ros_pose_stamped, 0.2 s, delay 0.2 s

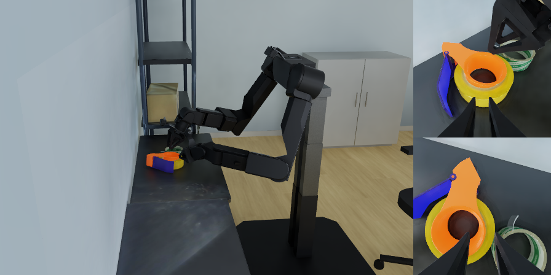R 544 -66 83, 50 12 -86, 26 -97 2, 31. L 494 34 70, 59 -68 -43, -75 -66 1, 16. Camera 574 1780 796, -10 -93 -34, -99 11 0
right_pose: {position: {x: 0.5441, y: -0.0657, z: 0.0830}, orientation: {x: -0.956, y: -0.130, z: -0.263, w: 0.025}}
right_gripper: {position: 0.0314}
left_pose: {position: {x: 0.4937, y: 0.0342, z: 0.0697}, orientation: {x: 0.770, y: -0.347, z: 0.487, w: 0.224}}
left_gripper: {position: 0.0158}

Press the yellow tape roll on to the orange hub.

right_pose: {position: {x: 0.5285, y: -0.0880, z: 0.1029}, orientation: {x: -0.942, y: -0.114, z: -0.314, w: 0.029}}
right_gripper: {position: 0.0385}
left_pose: {position: {x: 0.4780, y: 0.0591, z: 0.0845}, orientation: {x: 0.766, y: -0.346, z: 0.495, w: 0.221}}
left_gripper: {position: 0.0168}
